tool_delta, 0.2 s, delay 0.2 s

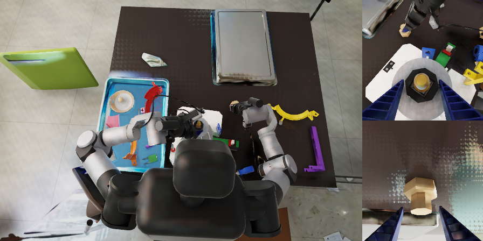R 300 1291 584, -11 87 49, -97 0 -23, 57. L 69 1081 384, 65 70 30, 43 -1 -90, 57. Camera 1341, -1 94 35, 100 1 0

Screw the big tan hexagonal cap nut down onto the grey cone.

R501499509500500500501 L497501500500499500501
